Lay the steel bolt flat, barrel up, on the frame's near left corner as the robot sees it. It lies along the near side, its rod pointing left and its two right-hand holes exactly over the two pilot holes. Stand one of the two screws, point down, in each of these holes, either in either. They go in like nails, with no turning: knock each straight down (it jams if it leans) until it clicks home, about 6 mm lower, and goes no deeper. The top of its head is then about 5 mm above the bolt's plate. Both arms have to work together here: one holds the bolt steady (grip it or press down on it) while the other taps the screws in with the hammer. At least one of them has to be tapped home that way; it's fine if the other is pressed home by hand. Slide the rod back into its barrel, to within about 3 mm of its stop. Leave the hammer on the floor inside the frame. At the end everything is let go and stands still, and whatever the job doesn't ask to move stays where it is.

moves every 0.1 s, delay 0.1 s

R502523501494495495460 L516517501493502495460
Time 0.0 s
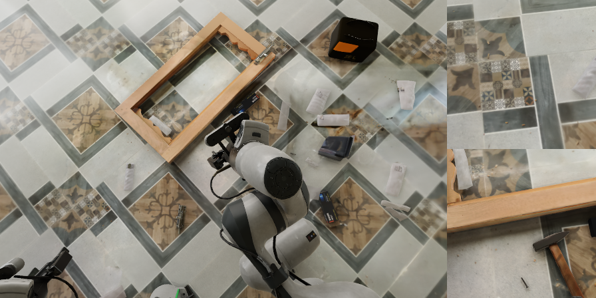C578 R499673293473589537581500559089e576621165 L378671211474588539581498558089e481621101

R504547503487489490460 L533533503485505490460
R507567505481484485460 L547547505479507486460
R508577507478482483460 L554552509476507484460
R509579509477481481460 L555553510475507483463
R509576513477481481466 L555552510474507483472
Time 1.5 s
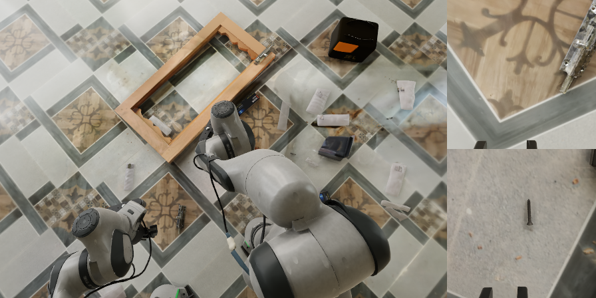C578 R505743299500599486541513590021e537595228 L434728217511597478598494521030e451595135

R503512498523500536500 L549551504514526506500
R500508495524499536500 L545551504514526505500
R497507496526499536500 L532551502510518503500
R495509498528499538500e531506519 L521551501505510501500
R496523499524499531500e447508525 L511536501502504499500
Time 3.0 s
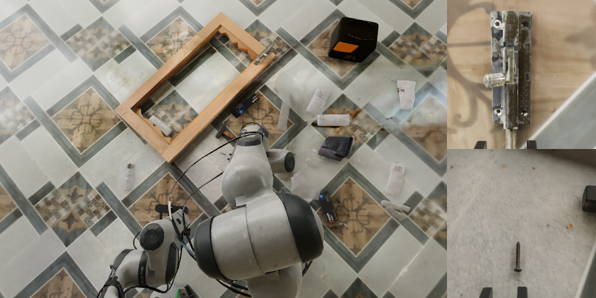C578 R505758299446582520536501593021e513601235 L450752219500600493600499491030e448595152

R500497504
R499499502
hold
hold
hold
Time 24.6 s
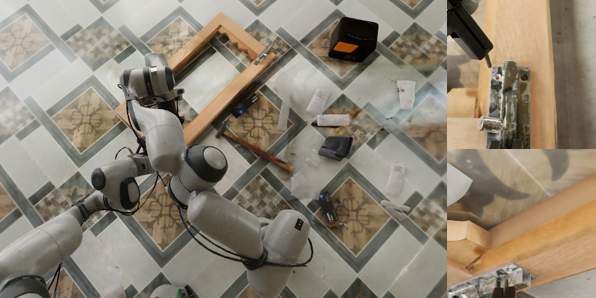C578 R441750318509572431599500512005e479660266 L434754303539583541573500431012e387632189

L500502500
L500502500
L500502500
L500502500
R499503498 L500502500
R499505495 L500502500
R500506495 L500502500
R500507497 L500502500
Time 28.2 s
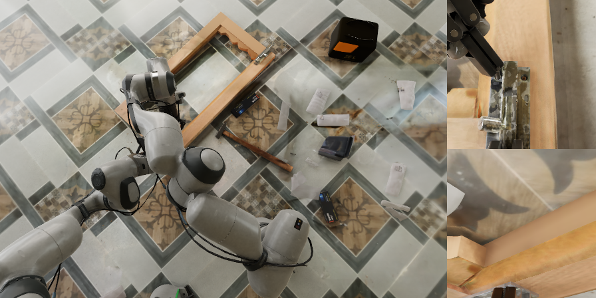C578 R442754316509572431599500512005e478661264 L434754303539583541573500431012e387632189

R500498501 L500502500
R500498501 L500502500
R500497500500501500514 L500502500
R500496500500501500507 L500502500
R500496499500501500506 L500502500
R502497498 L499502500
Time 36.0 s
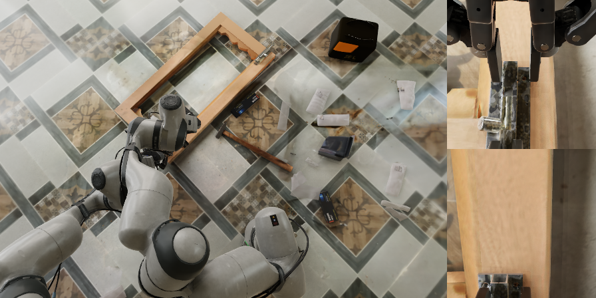C578 R444753313487598486573500431025e471632217 L434754303539583541572500431012e387632189

R500499502 L499502500
L499502500
L499502500
L499502500
L499502500
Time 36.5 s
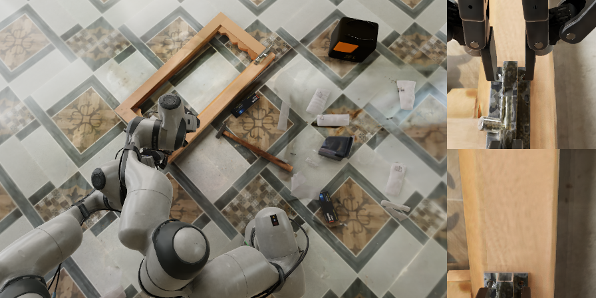C578 R444753314487598487573500432025e471632217 L434754303539583541572500431012e387632189

L499502500
L499502500
R499501498 L499502500
R499501497 L499502500
R499501498 L499502500
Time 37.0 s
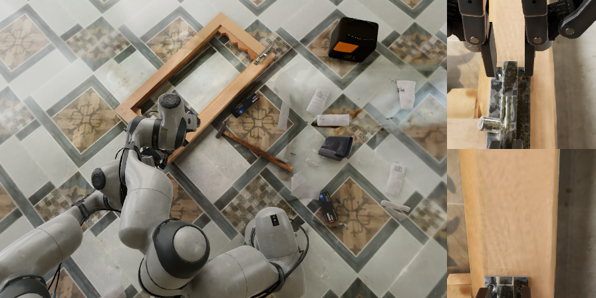C578 R444753314487598487573500432025e471632217 L434754303539583541572500431012e387632189

R499500498 L499502500
L499502500
L499502500
L499502500
L499502500
L499502500
L499502500
L499502500
L499502500
R500501499 L499502500
R501504499 L499502500
R501506497 L499502500
R501508496 L499502500
R502510495 L499502500
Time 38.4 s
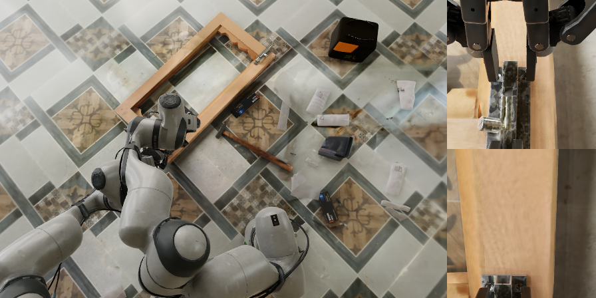C578 R444754313487598485573499432025e471632218 L434754303539583541572500431012e387632189

R504513494 L499502500
R506516492 L499502500
R508519490 L499502500
R510519489 L499502500
R511519487 L499502500
R510517489 L499502500
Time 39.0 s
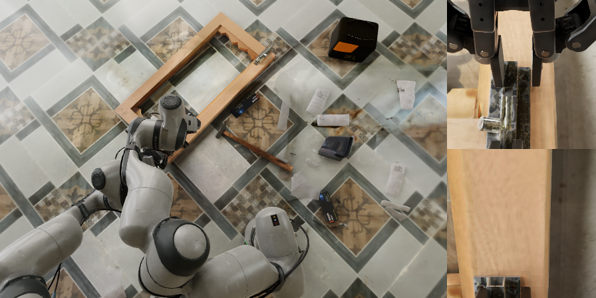C578 R444755312487598485573499431025e471632218 L434754303539583541572500431012e387632189

R510515490 L499502500
R510515490 L499502500
R510515490 L499502500
R510515490 L499502500
R510515490 L499502500
R510515490 L499502500
R510515490 L499502500
R511519490 L499502500
R512523489 L499502500
R512523489 L499502500
R512523489 L499502500
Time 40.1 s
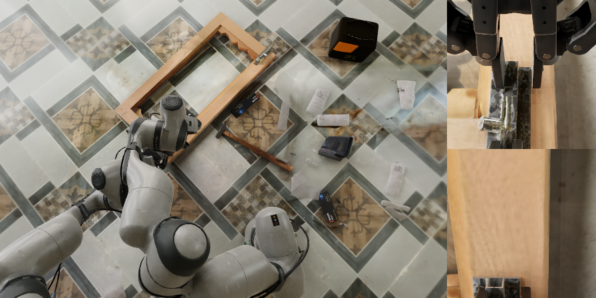C578 R444755312486598485572500431025e471632218 L434754303539583541572500431012e387632189

R512523489 L499502500
R512523489 L499502500
R512523489 L499502500
R512523489 L499502500
R512523489 L499502500
R512523489 L499502500
R505508495 L499502500
R499492501 L499502500
R505476506 L499502500
R510461511 L499502500
R510465509e513481498 L499502500
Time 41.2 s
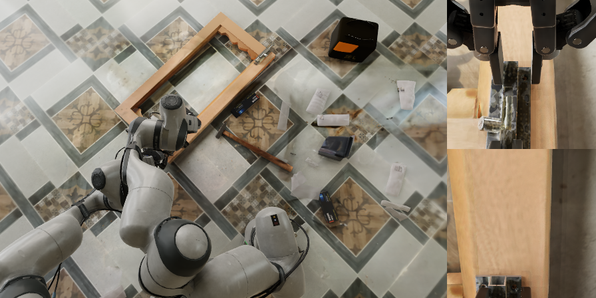C578 R445751314488598486573499432025e472630218 L434754303539583541572500431012e387632189

R506476504e511485498 L499502500
R502489497 L499502500
R502497495 L499502500
R503501495 L499502500
R504502495 L499502500
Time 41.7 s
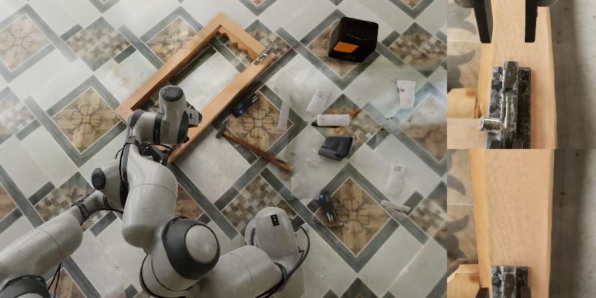C578 R446745316486598486573500432025e475626219 L434754303539583541572500431012e387632189

R503502496 L499502500
R503501496 L499502500
R502500498 L499502500
L499502500
R501499502 L499502500
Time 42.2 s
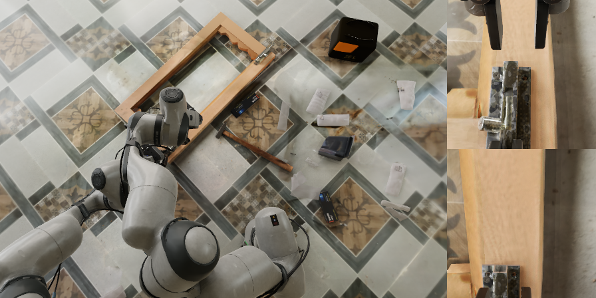C578 R447746314487598485573499432025e475626218 L434754303539583541572500431012e387632189

R501499503 L499502500
R501500502 L499502500
L499502500
L499502500
L499502500
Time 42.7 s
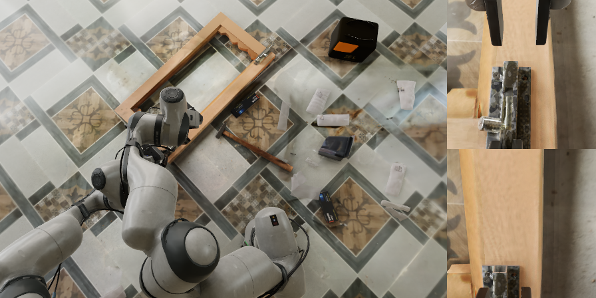C578 R447745314487598486573499432025e475626217 L434754303539583541572500431012e387632189

L499502500
L499502500
L499502500
L499502500
L499502500
L499502500
R499500502 L499502500
R499499501 L499502500
R498499501 L499502500
R521499500504506497495
R544498498507511494495 L499501500
R564498495509515492500
R574498491510517491500
R577498490511518490500e513487467
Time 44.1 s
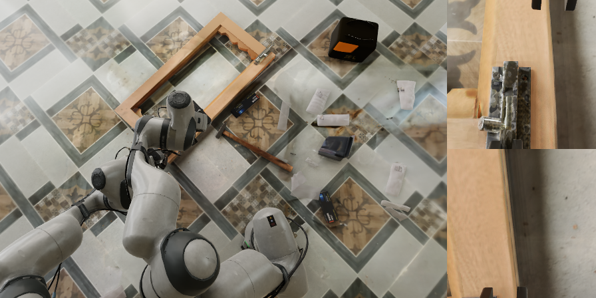C578 R462744315493600495564500423020e476625211 L434754303539583541572500431012e387632189

R577498490511519490500e512490468
R577498489511519490500
R576498490511518490500
R577498491511518489500
R577498493512518489500
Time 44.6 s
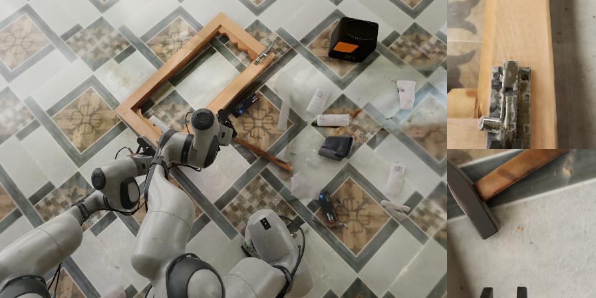C578 R491743312506599509543505410020e477624201 L434754303539583541572500431012e387632189

R577499494510518487500e495511484
R576500495508518486500e490515491
R575501495504519484500
R576502496501519482500
R578503498499519481500
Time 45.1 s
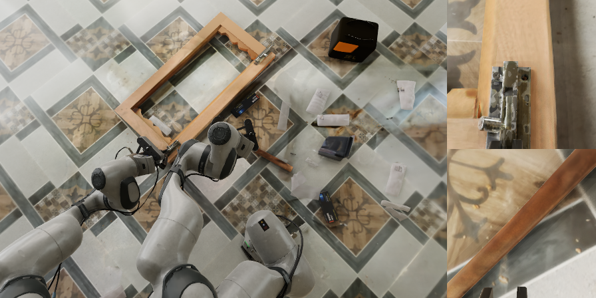C578 R519744309525596513522507403020e474630198 L434754303539583541572500431012e387632189

R579506498497519480500
R580509497496519480500
R580510495495520480500
R578511495494520480500e478541553
R576510497494520480500e481543558
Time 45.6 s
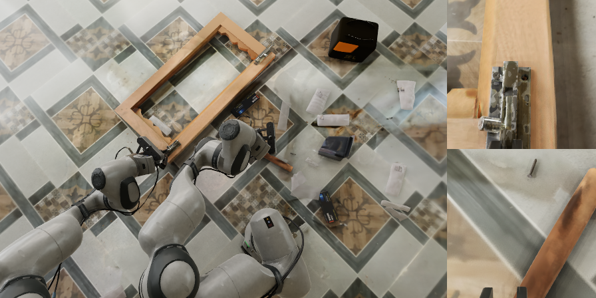C578 R549746306550587502498503400020e466642208 L434754303539583541572500431012e387632189

R570513498494520481500
R565515499494520482500
R547526500495514487500
R530535501496508492500
R514530502497504496500
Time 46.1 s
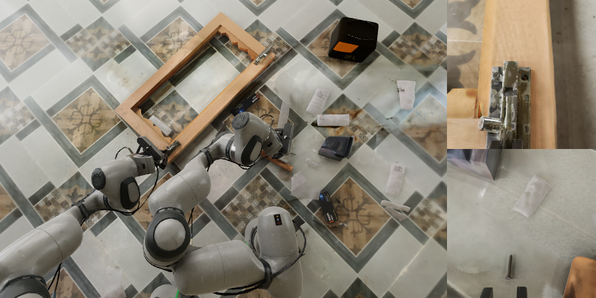C578 R572751304565575486478501403020e461655224 L434754303539583541572500431012e387632189

R504520504
R500511506
R498508505
R498508504
R498508504
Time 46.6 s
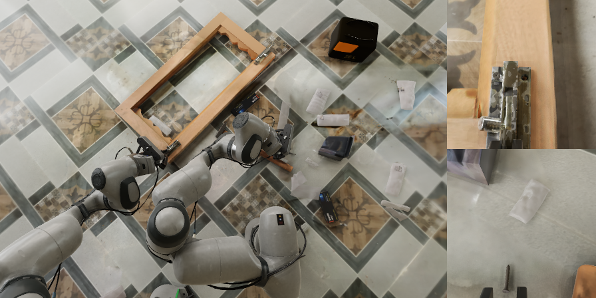C578 R573755305566573484477500403020e461660229 L434754303539583541572500431012e387632189

R499507503
R500505502
R501503502
R501502501
hold
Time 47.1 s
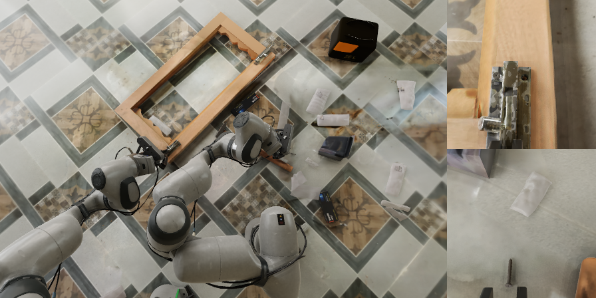C578 R573756306566574484476501403020e461660230 L434754303539583541572500431012e387632189

hold
hold
hold
hold
hold
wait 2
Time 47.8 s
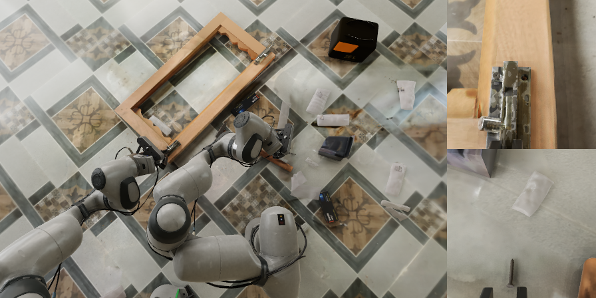C578 R573756306565574484476500403020e461660230 L434754303539583541572500431012e387632189

hold
hold
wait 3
R508504497
R514508495500502500500
R515508495
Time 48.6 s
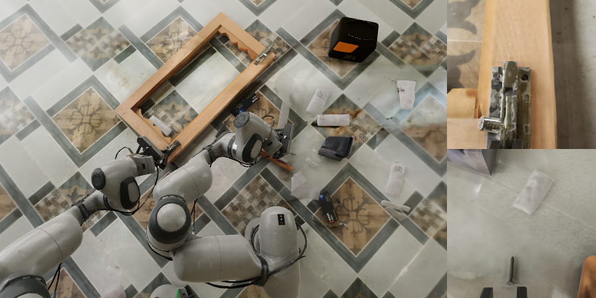C578 R574757305565574484476500403020e462660232 L434754303539583541572500431012e387632189

R517510495
R516509497499502500500
R514509497499502500500
R512509498500502499500
R509507500
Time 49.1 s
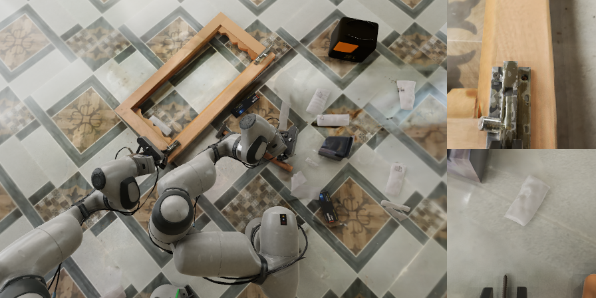C578 R578760303564575482474500404020e462660235 L434754303539583541572500431012e387632189

R506508502
R504508502
R503508503
R503507503
R503506504
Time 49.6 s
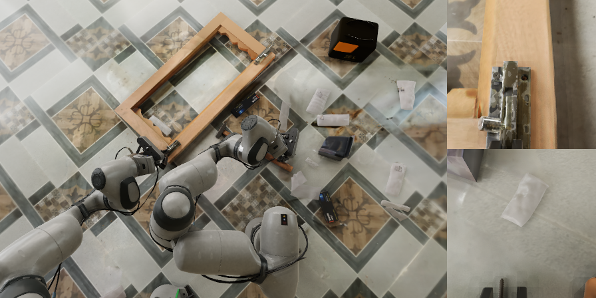C578 R579762303564575483474500404020e463661237 L434754303539583541572500431012e387632189

R504505504
R504505504
R504505504
R504505504
R505505504
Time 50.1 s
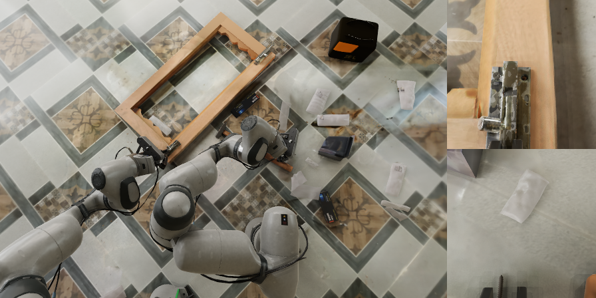C578 R579763303564575483474500404020e463661237 L434754303539583541572500431012e387632189

R505505504
R505505503
R505504503
R505504503
R504503504
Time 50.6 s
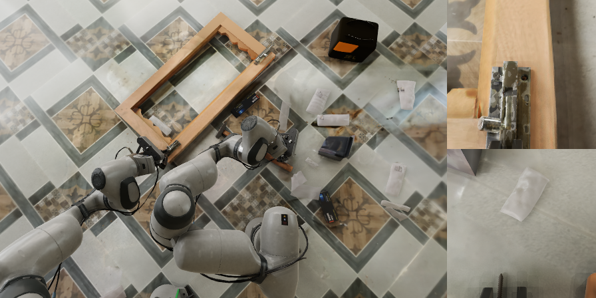C578 R579763303564575483474500404020e463661237 L434754303539583541572500431012e387632189

R505503504
R504503503
R504503503
R502503501e501503505
R501503500
R500503500
